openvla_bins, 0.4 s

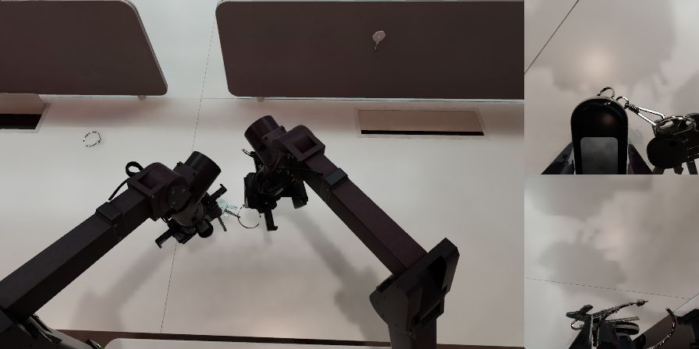R -31 65 668, -41 48 78, 18 88 -44, 5. L -136 114 682, 4 39 92, 75 -62 22, 36. Camera 770, -2 -48 -88

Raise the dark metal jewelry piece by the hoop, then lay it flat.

124 124 132 127 128 128 0 132 128 128 128 127 128 69
